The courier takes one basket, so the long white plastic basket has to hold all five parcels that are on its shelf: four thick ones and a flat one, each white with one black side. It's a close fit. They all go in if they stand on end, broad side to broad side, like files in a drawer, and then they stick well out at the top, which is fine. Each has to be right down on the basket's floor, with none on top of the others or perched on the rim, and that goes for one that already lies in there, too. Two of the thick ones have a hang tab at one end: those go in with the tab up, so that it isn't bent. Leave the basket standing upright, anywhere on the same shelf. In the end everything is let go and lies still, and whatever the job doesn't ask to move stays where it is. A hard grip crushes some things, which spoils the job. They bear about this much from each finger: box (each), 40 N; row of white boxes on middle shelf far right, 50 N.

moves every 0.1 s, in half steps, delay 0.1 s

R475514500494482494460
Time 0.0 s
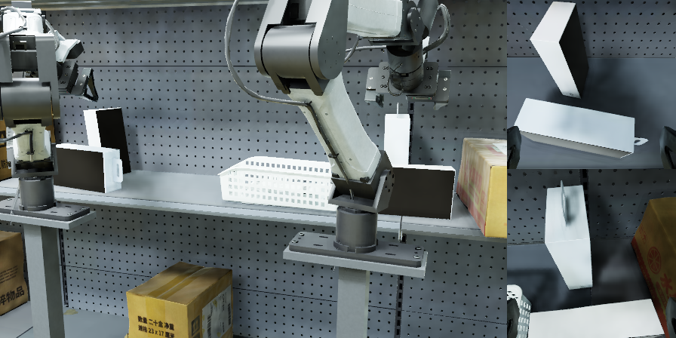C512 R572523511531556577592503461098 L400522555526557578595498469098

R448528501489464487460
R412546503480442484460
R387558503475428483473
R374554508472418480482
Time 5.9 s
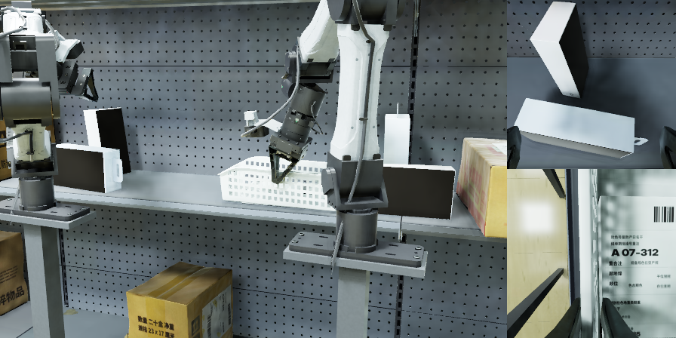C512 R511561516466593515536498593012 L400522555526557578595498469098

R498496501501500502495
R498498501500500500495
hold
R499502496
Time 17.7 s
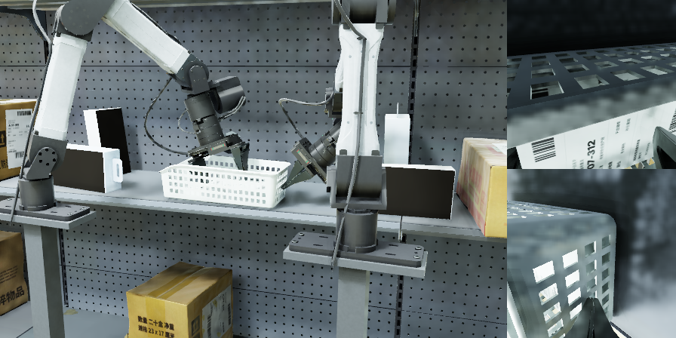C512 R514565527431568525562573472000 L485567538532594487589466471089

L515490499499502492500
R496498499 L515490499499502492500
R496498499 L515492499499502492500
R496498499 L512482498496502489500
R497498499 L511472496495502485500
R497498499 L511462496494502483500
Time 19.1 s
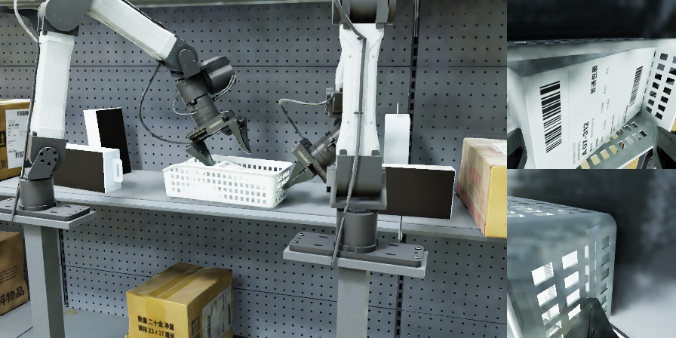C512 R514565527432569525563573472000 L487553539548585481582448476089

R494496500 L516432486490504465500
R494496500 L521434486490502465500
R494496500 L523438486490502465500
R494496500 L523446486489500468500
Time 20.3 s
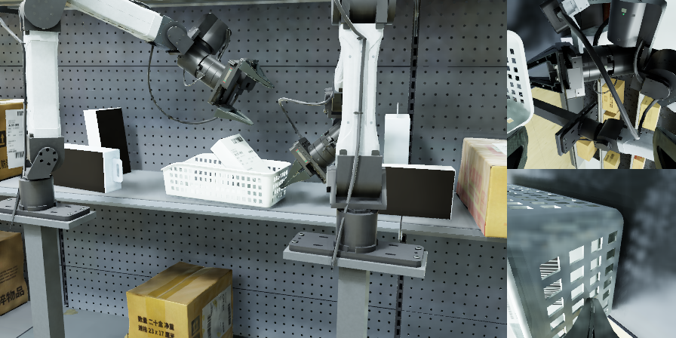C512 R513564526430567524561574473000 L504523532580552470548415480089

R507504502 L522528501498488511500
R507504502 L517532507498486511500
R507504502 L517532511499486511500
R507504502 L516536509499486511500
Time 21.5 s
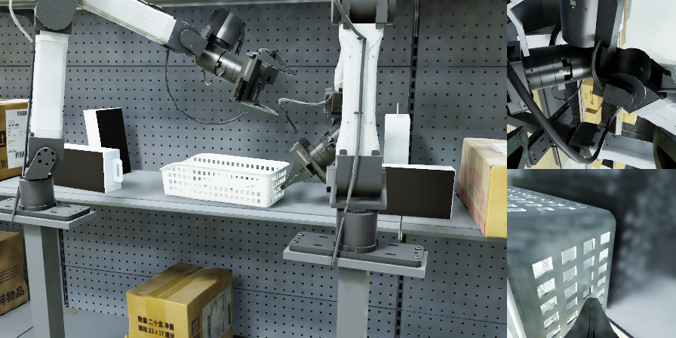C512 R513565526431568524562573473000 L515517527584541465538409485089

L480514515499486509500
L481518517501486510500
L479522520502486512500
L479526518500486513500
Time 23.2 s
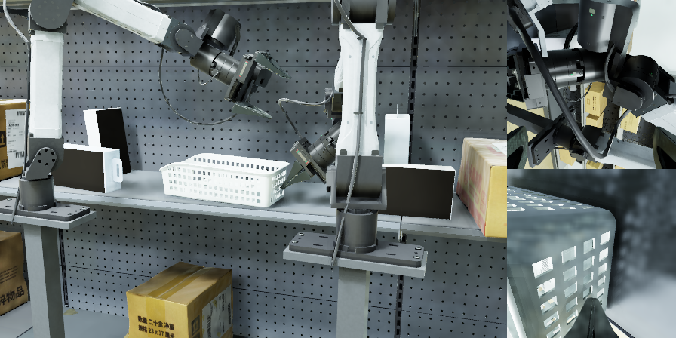C512 R513565526431568524562573473000 L512519529584545470543411488089

L504494499
L504496499
L502498499
hold
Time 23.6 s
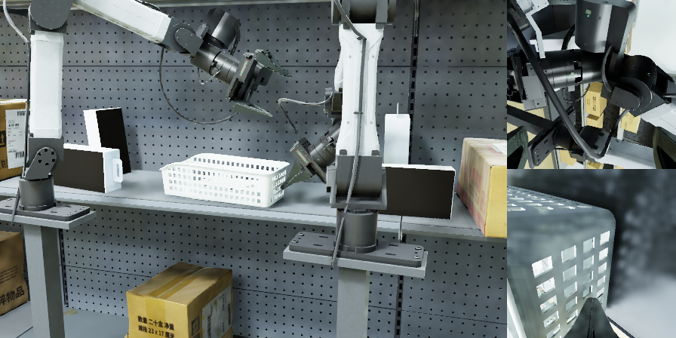C512 R513565526431568524562573473000 L512518529584545470543411487089

hold
R497490499498500501500 L480530496505492513500
R494482496496500501500 L458560495512484528500
R494474500 L420580477520482540500
R495470504500500500500 L388588458528482550500
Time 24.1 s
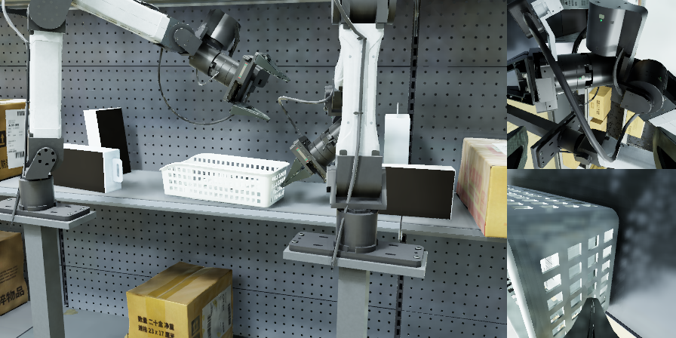C512 R513563526431568524562573473000 L510522529583550474548413486089

R494482502 L367590457532494555500
R495492498 L357594473533502558500
R494500496 L364610516530510564500
R494502496 L369624543526516569500
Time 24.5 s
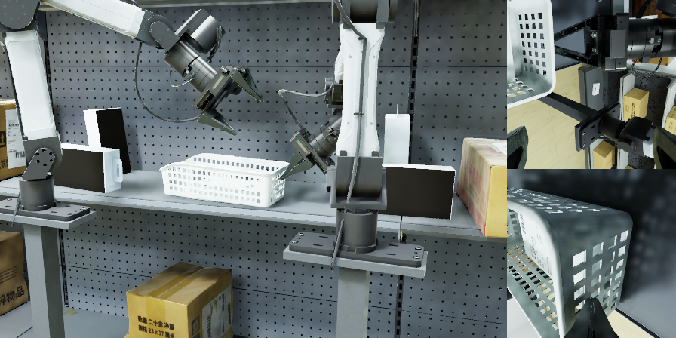C512 R513560527431568525562574473000 L494529522571568482564427475089

R495502498 L391616582522516564500
R495502498 L411604605520516559500
R496502499 L430584596509516552500
L437570575497516547500
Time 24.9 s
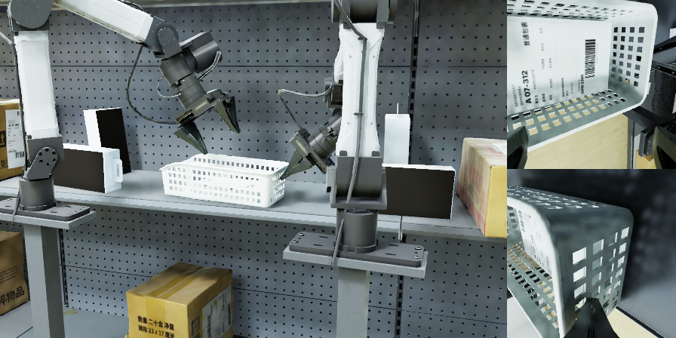C512 R513560527431568525562574473000 L481544536549586488579450465089

L460558550497510535500
L480550534497506522500
L488550513498504513500
L489554506499502511500
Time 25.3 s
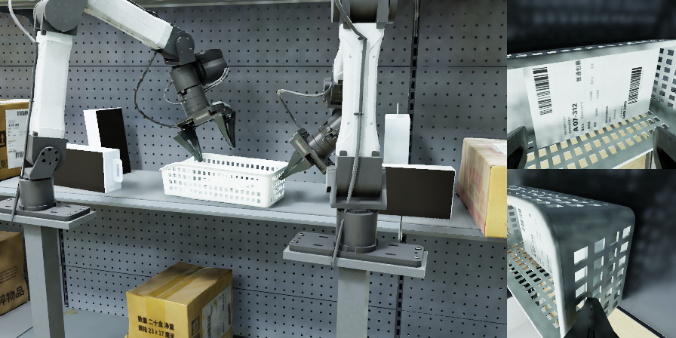C512 R512560527430568524562574473000 L478551545537592486583460462089

L490560501501500508500
L487570498499498509500
L484576491496496512500
L485574486494494513500
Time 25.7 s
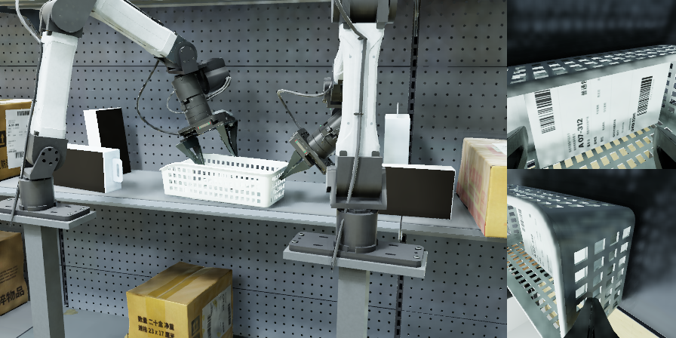C512 R513560527431568524562573473000 L479557546537592486583460460089

L499558479495494510500
L512542475494494508500
L526530470494496508500
L531526468494496506500
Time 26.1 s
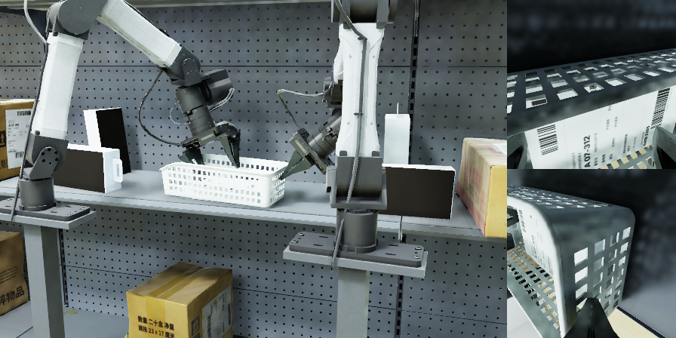C512 R513560527431568524562573473000 L481562545536592485583461461089

L533520472496496506500
L531516474497498503500
L523512479
L516512480
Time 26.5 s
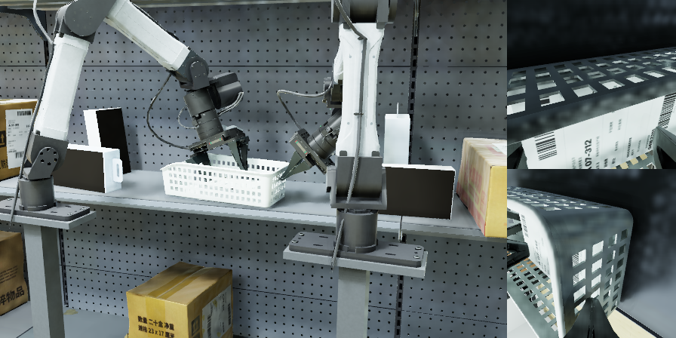C512 R513560527432569524563573472000 L485564542534593485584462462089

R496498499 L514510480
R496498499 L514510480
R496498499 L514510480
R496498499 L514510480
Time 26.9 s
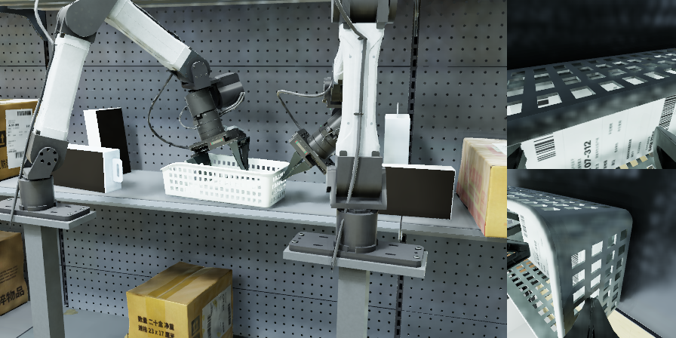C512 R513561527432569524563572472000 L485564542534593485585463462089

R496498499 L512510481
L512510481493500498500
L512510481493500498500
L512510481493500498500
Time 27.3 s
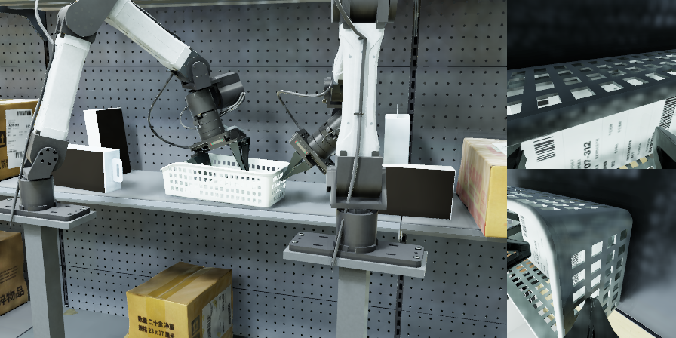C512 R513561527432569524563572472000 L486564542533593486585464462089

L512508481493502498500
L512506481495502498500
L512506481495502498500
L512506481495504498500
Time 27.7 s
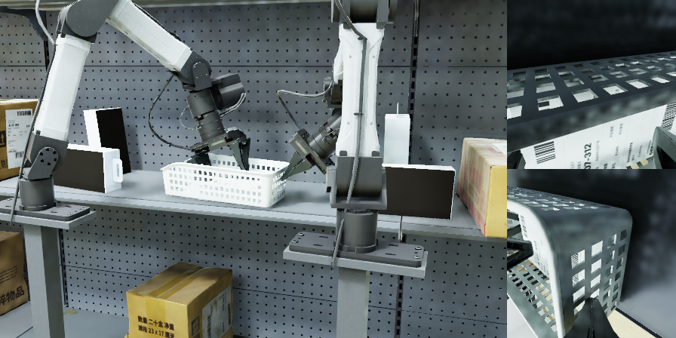C512 R513561527432569524563572472000 L486565542533593486586464463089

L513504483492504496500
L513504483492504496500
L513492483490504491500
L515478482487504486500
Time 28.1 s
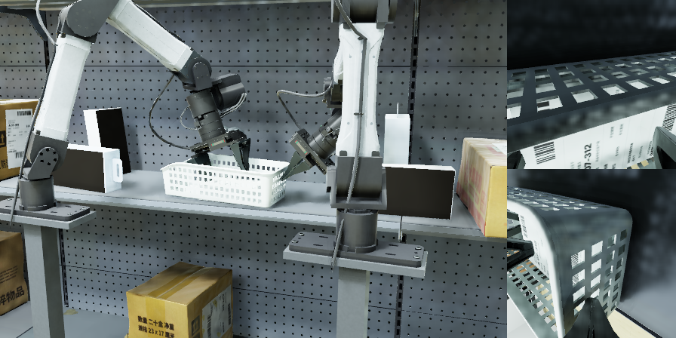C512 R513561527432569524563572472000 L486565542532594486586465463089

L515466482485504482500
L513454483484506478500
L513442483483506474500
L515432482483506470500
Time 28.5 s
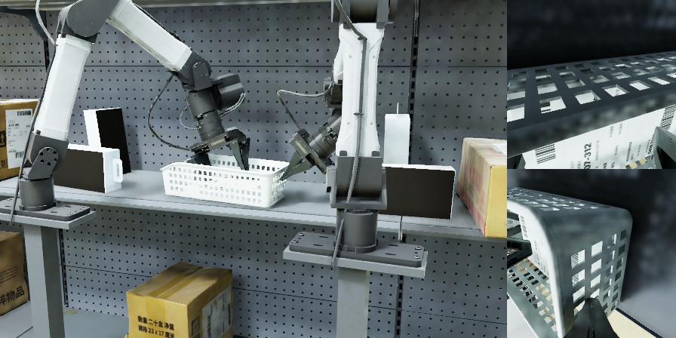C512 R513561527432569524563573472000 L485565543534593484586463464089

L515424482484506467500
L517420481486506467500
L514428487487506469500
L513436489490504472500
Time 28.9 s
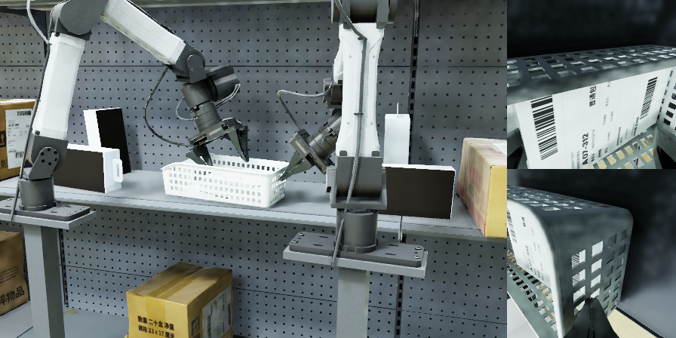C512 R513560527431568524563573472000 L486558542541589480582454467089

L511450490492504477500
L509460490495504480500
L509466490496504482500
L509468489497504484500
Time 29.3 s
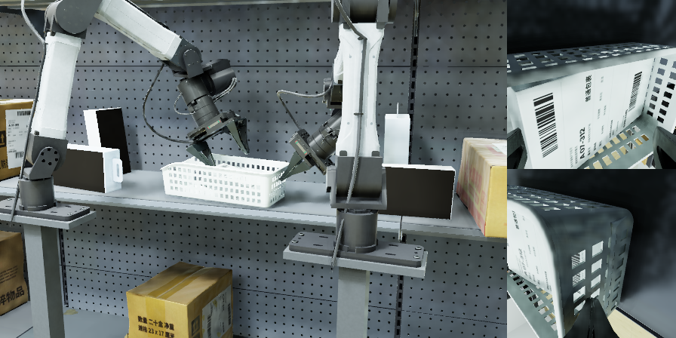C512 R513560527431568524562573472000 L486555542545587478580450468089

L509468489497504484500
L509468490497504484500
L507474491495504487500
L507484491496504489500
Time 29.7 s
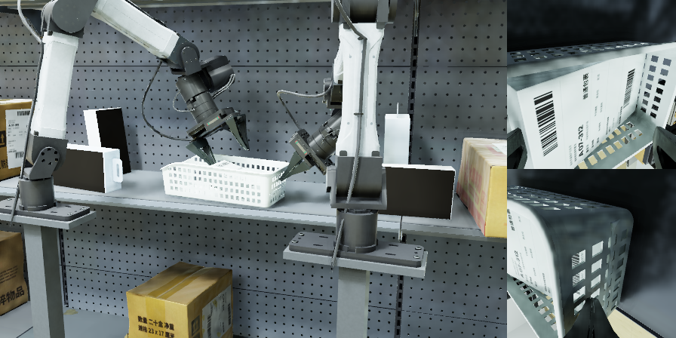C512 R513560527431568524562573472000 L486552542548585478579447468089

L506496494498504494500
L506502494
L506502494
L506502494
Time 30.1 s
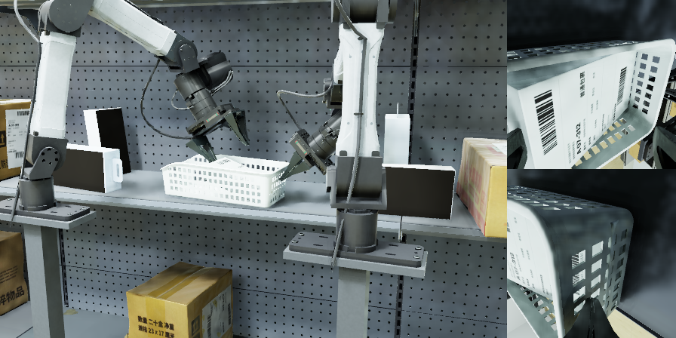C512 R513560527431568524562573472000 L487551542550584477578445468089

L511484490494504489500
L516468486489506481500
L520454485487504475500
L524446483486504471500
L528446484486504471500
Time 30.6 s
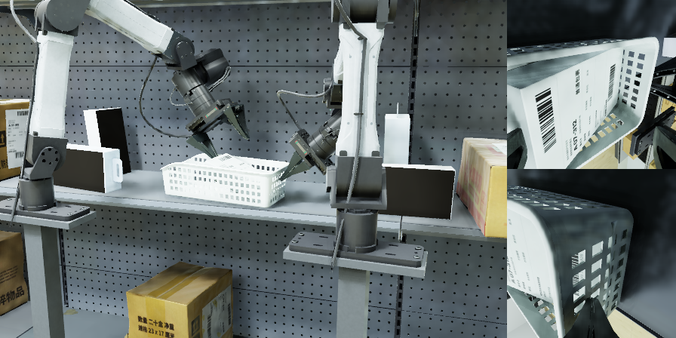C512 R513560527431568524562573472000 L487547542555580475574440470089

L530450483486504471500
L531458485485502474500
L533462484485502474500
L531474485487500481500
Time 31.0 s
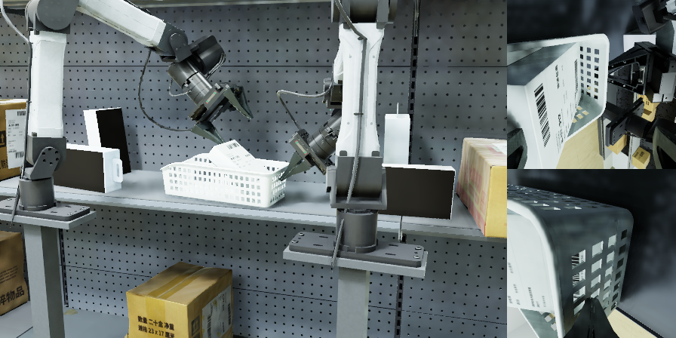C512 R513560527431568524562573472000 L491537540566569470563427473089

L526490489489498491500
L521504488494496500500
L519510487496496506500
L512520492498496511500
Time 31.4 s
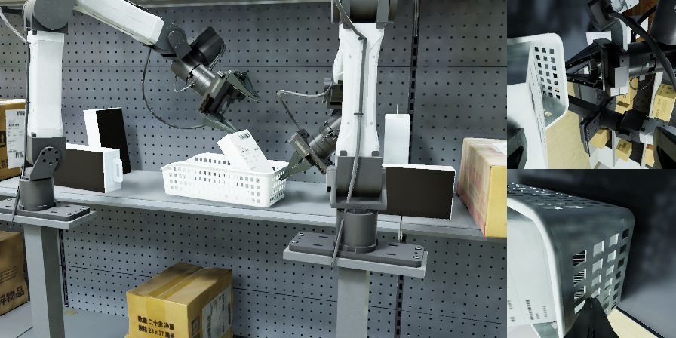C512 R513560527431568524562573472000 L496529538574557465552418475089

L502528499499494515500
L496536506498492518500
R506502500 L493540509498490520500
R509504501 L491542510498490520500
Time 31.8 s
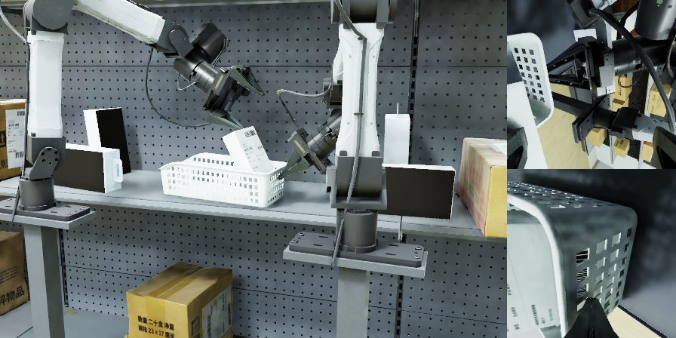C512 R512560527430567524561574473000 L498527536575555463548416474088

R509504501 L491542510499490522500
R508504499 L491542510500490519500
R508504499 L491540510500492519500
R506504500 L491538510500492517500
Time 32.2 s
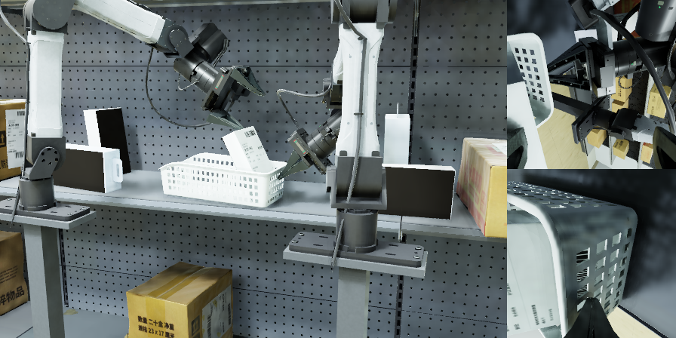C512 R512560527429567524561574473000 L498527536575555464549417475088

R506504500 L492536507500494517500
R506504500 L491536505499494515500
R506504500 L491536505499496515500
R506504500 L491534505498496513500
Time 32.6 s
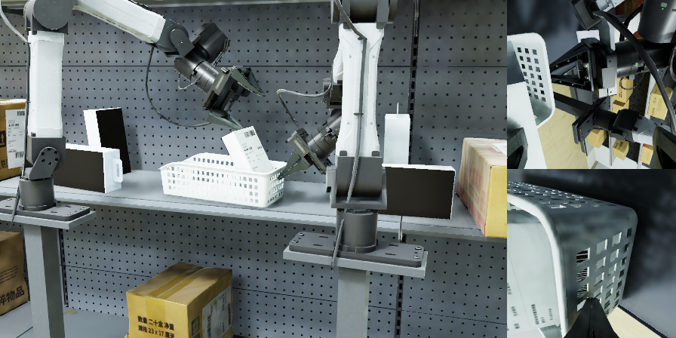C512 R512560527429567524561574473000 L498528536575556464550417475088

R506504500 L491534505500496513500
R504504501 L491534505500496513500
R504504499 L491534505500496513500
R504502499 L491534505500496513500
L491534505500496513500
L491534505500496513500
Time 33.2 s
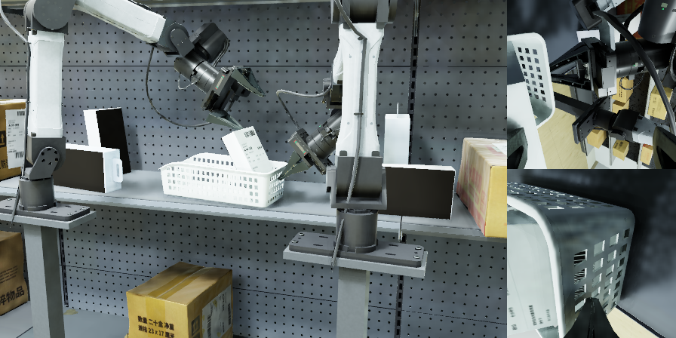C512 R512560527430567524562574473000 L498528536575556464551417476088

L491534505500496513500
L491534505500496513500
L491534505500496513500
L491534505500496513500
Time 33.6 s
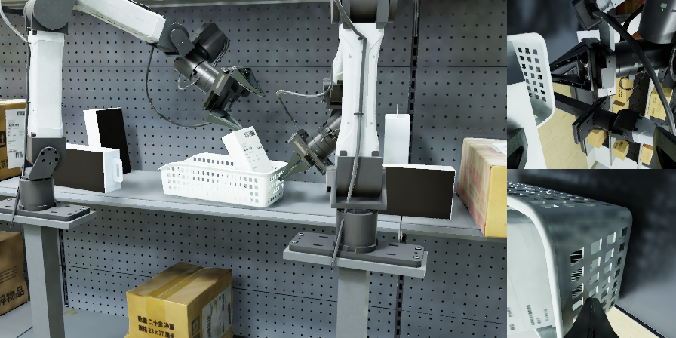C512 R512560526431568524562573473000 L498528536575556464551417476088

L491534505500496513500
L509522501497494510500
L526512495495492504500
L541506490496494501500
L550502487497494497500
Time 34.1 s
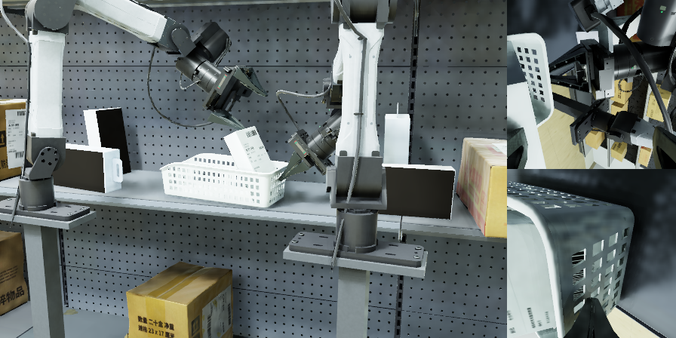C512 R512560526431568523563573472000 L500527535575556465551417477088

L548506486
L542512487497496499500
L534514495496494501500
L529516498496494501500
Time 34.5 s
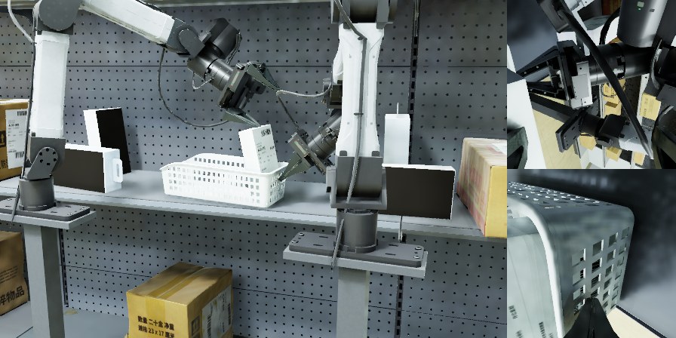C512 R512560526431568523563573472000 L507525531577552463547415478088

L523516498496496501500
L520512497496496501500
L513502500496496499500
L508492504495496498500
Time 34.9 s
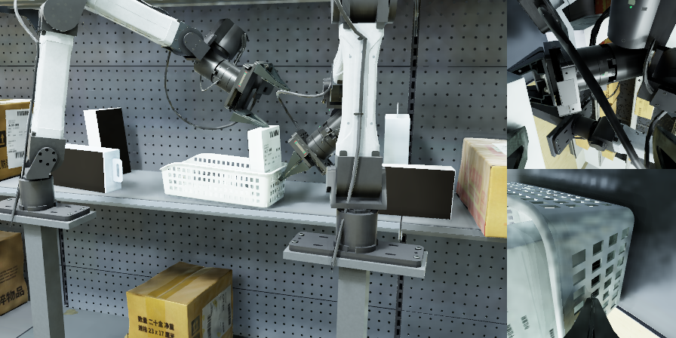C512 R512560526431568524563573472000 L511525529578550462545413480088

L502482506494496494500
L502472506494498489500
L500466506496498489500
L498462507497500486500
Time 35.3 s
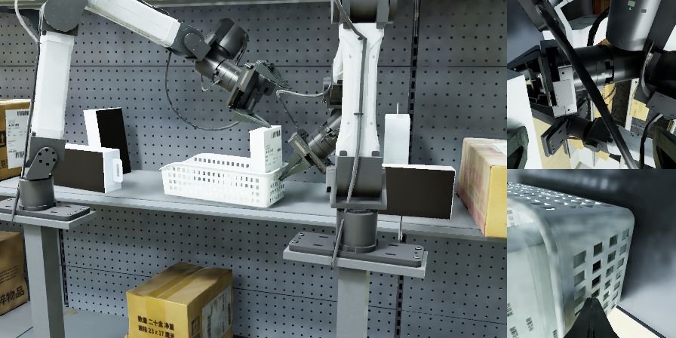C512 R512560526431568524563573472000 L512524529579548462546413484088

L499464509502500487500
L499464509504500486500
L500466506504500486500
L500466506504500486500
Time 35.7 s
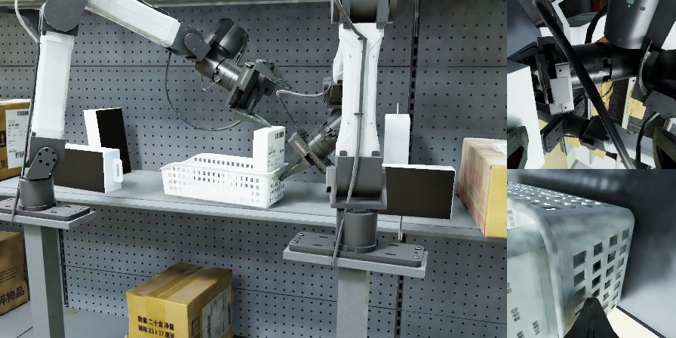C512 R512560526431568524563573472000 L512524529579548461546412485088

L500466506504500486500
L498468507504500486500
L498470505504500488500
L496476506503500490500
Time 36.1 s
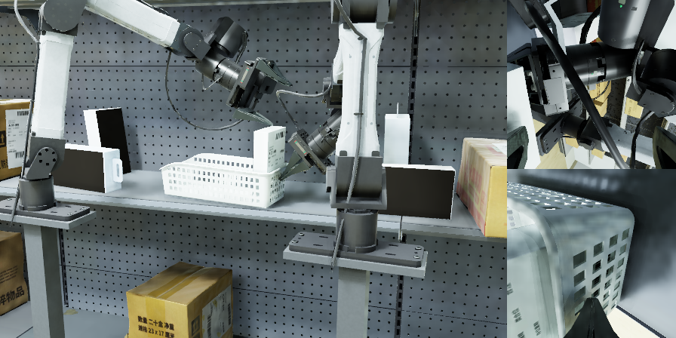C512 R512560526431568524563573472000 L512522529580546461543411485088

L498484507502500495500
L498496507
L499504504
L501504502
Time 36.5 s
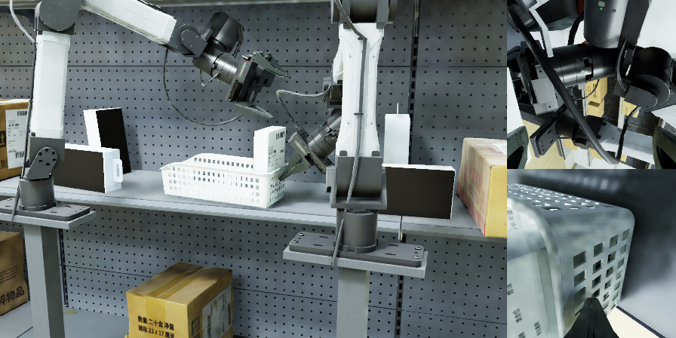C512 R512560527431568524563573473000 L512519529582543461540410484088

L500504500
L500504500
L500504500
L500504500
L500504500
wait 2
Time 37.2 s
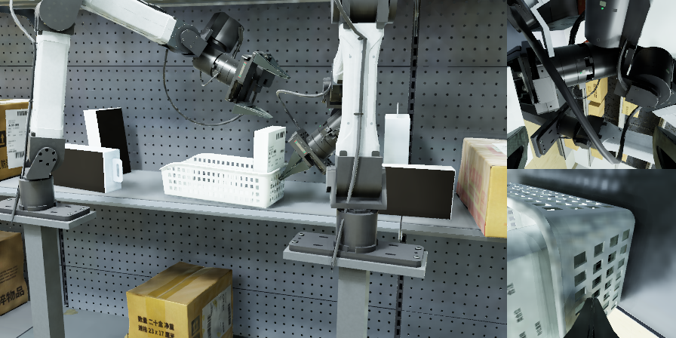C512 R512560527431568524562573473000 L511519529581543461540410484088

hold
hold
hold
R514494480498496501540 L477506514508500499484
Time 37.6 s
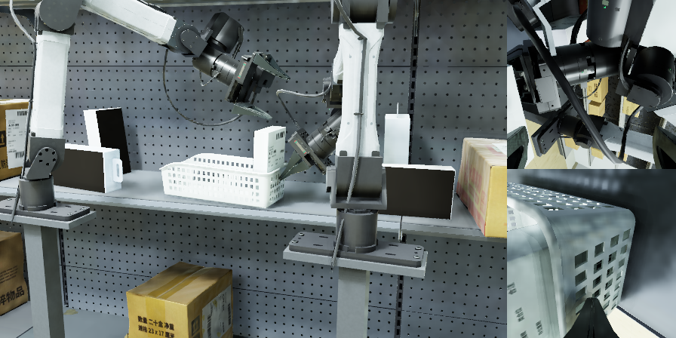C512 R512560527431568524562573473000 L511519529581544461540410484088

R529488460496492501540 L454512526516502499484
R546482450500486487540 L416532525537508504492
R554484447503482472534 L386550508554516509500
R544482444520466453526 L367558495567526515500
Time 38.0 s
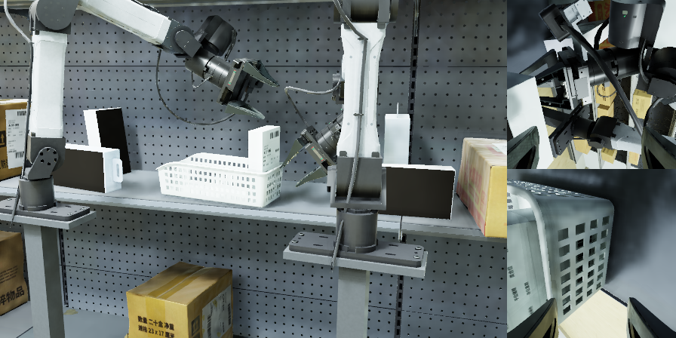C512 R517558523431568524564573476055 L505522534581548465541412475073

R536484439531452436510 L359568496574532519500
R529500424530440428500 L354578506575536527500
R526520411522434424500 L348586508576538535500
R530536403509430423500 L347584511574544542500
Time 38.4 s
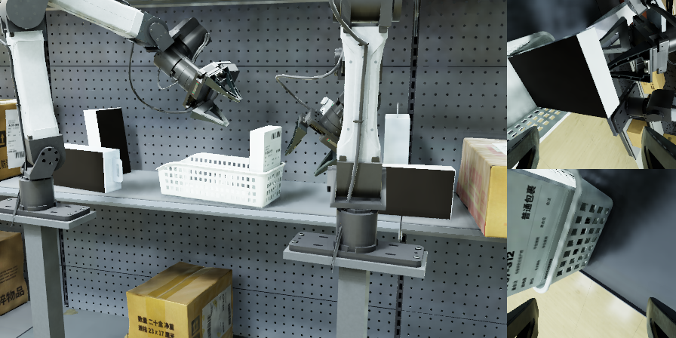C512 R522551517445579528583555506072 L485528535573563473540429442073

R540536408505428422500 L343582512573548547500
R552524425503424423500 L344576520571552552500
R559516433500420422500 L343576523568554557500
R567508449497418423500 L342570527564558562500
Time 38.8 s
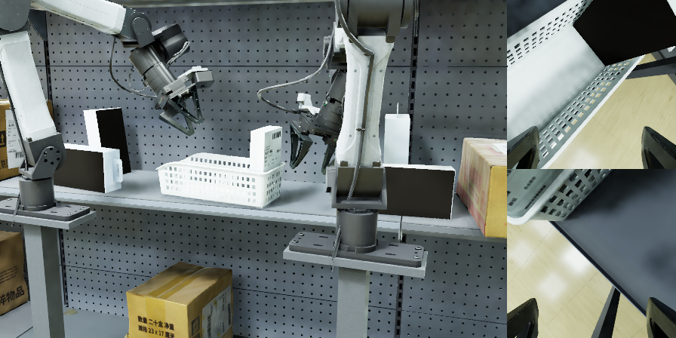C512 R525553506466591522588523542072 L465536538555582486534462414073

R572496464495416424500 L341566530559560566500
R580484485491414425500 L343556535555562572500
R581482495487412426500 L346546539550564576500
R585484507479412427500 L351534539542566579500
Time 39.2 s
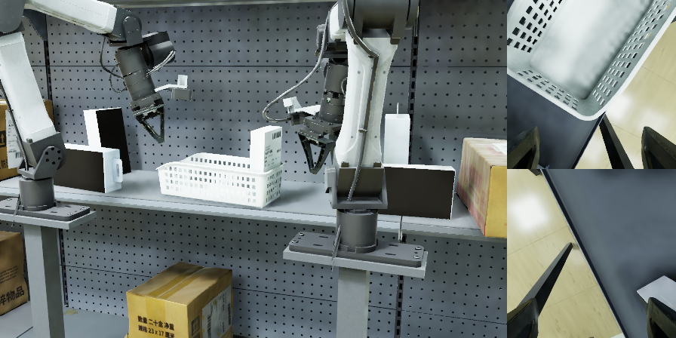C512 R534551504490598517567494574072 L446543545529596502514498401073

R587486512473412427500 L351526541537566582500
R587484514464412432500 L358512536525568584500
R586482515459412436500 L363502533515566586500
R573480511456422446500 L389488528502558578500
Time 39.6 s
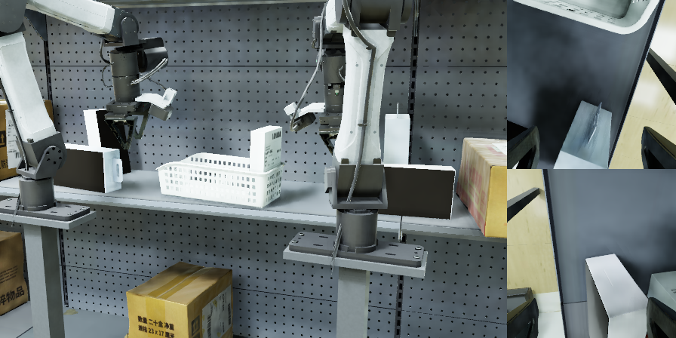C512 R545548509513598512527485595072 L429545552499598517481517403073

R564478507453432455500 L414476526495550570500
R547482503461452467500 L448470522492538551500
R534486501468468475500 L465476514493526536500
R526494489474482481500 L471486502494514525500
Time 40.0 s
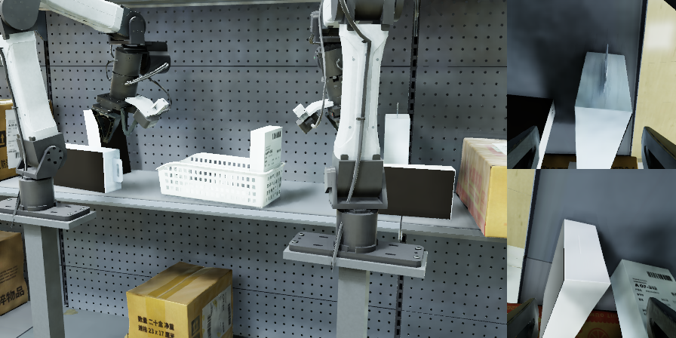C512 R552543516526596507494495600072 L421543558477595521455508411073

R521500482478490484500 L473492495494508519500
R518504479481494488500 L474496492495502517500
R516506480483498487500 L478498491496500514500
R517506481483500489500 L478498491496500512500
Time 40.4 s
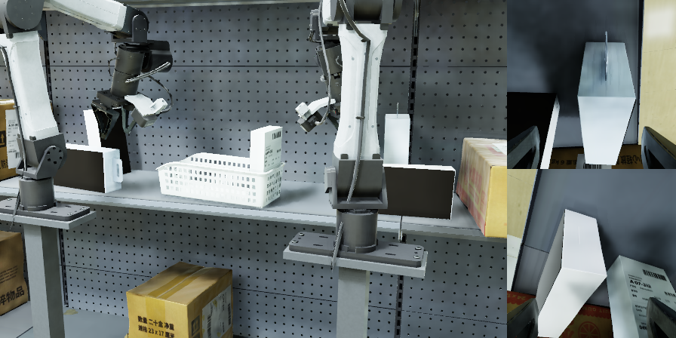C512 R553542516528596505488498599072 L420542559474594521450505413073

R517506481485500488500 L480498492498498511500
R514504485486500490500 L483500493497498510500
R509500489491500493500 L487500494498498507500
R504500494496500495500 L492500496
